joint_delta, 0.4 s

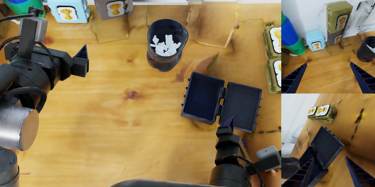R joints -1 -39 58 -124 45 80 46, 308 -220 64, 78 -30 -54, -61 -52 -59, 75. L joints -9 8 7 -137 14 84 92, 439 209 222, 79 -14 -59, -15 -99 3, 103. Camera 144 13 926, 27 2 -96, 8 -100 0

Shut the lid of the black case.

R461492475570450442498501
